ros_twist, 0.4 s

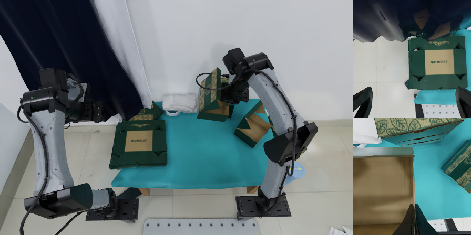R 353 -172 264, 18 10 -98, -11 -99 -12, 2. L 276 356 318, 45 -2 -89, 0 -100 2, 98. Camera -131 30 903, 55 1 -84, -2 -100 -2

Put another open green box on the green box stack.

right_twist: {linear: {x: 0.035, y: -0.003, z: 0.007}, angular: {x: 0.08, y: -0.02, z: -0.69}}
right_gripper: {position: 0.000}
left_twist: {linear: {x: 0.000, y: 0.000, z: 0.000}, angular: {x: 0.00, y: 0.00, z: 0.00}}
left_gripper: {position: 0.098}
